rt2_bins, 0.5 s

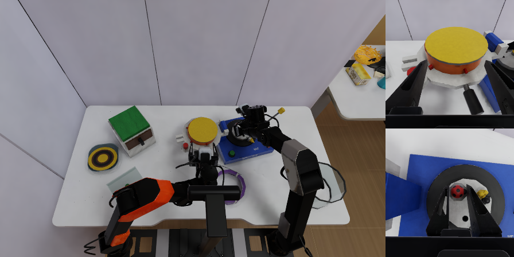R 467 -180 99, 65 26 -71, 37 -93 0, 24. L 323 -10 173, 99 -1 -15, -1 -100 1, 80. Camera -81 49 943, 53 -2 -85, -1 -100 2

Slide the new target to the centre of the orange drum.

0 128 128 121 128 128 128 255 128 128 128 128 128 128 36
